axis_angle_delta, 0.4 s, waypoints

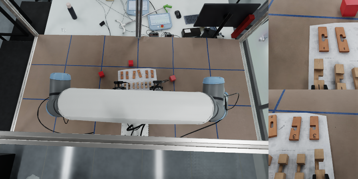R 362 -194 59, 56 4 -83, 7 -100 0, 18. L 342 168 58, 53 4 -85, 6 -100 -1, 18. Camera -181 -4 1635, 30 1 -95, 3 -100 -1

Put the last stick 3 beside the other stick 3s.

right position: 0.0 0.0 0.0; rotation: -0.09 0.33 0.94 0.1; gripper: 0.0
left position: -0.7 -0.9 -0.2; rotation: -0.49 -0.72 0.48 2.1; gripper: 0.0
